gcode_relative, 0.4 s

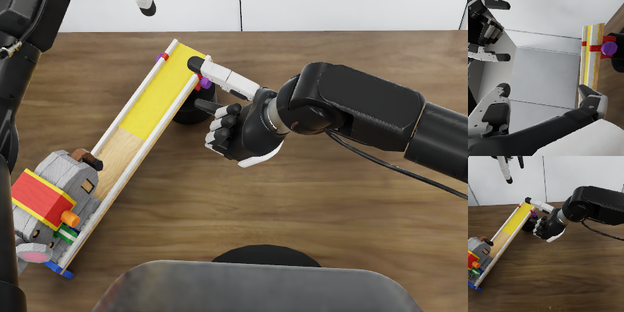R 535 84 171, 54 84 11, 14 4 -99, 97, tips -5 78 186, -4 195 181, -14 122 115, -33 124 111, -52 127 109. L 643 128 275, -6 -24 -97, 93 -37 4, 82, tips 9 89 185, 8 189 179, 17 123 114, 36 124 110, 55 127 108. Camera -5 -6 864, 52 5 -85, 0 -100 -6

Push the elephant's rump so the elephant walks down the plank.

M2
